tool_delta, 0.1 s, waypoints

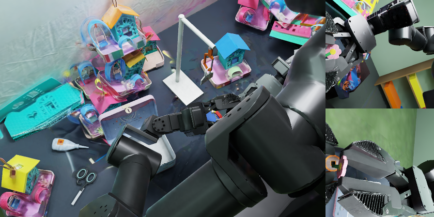R 201 910 429, -71 44 -55, -61 0 79, 23. L 206 853 443, 93 19 30, 22 37 -91, 22. Camera 1084, 0 89 46, 100 0 0

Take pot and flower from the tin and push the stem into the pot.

R499500500500500501489 L500504500499499499494
